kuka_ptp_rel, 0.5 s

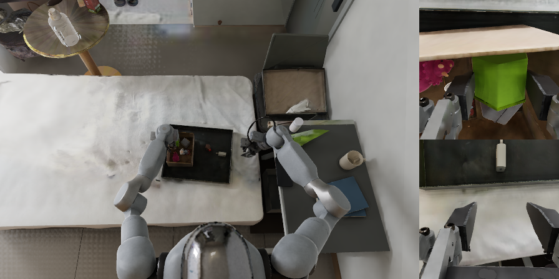R joints -15 47 -26 73 2 -23 -64, 552 -189 153, 14 40 -91, 98 -18 7, 54. L joints 16 -74 16 -47 -132 -12 -63, 654 189 59, 28 -5 -96, 95 -8 29, 49. Camera 41 17 1451, 41 -2 -91, -3 -100 1

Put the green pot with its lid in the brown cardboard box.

R: GRIP(54.2)
L: PTP_REL {A1 -0.11, A2 -1.22, A3 0.09, A4 3.40, A5 0.01, A6 1.19, A7 2.22}
L: GRIP(44.6)
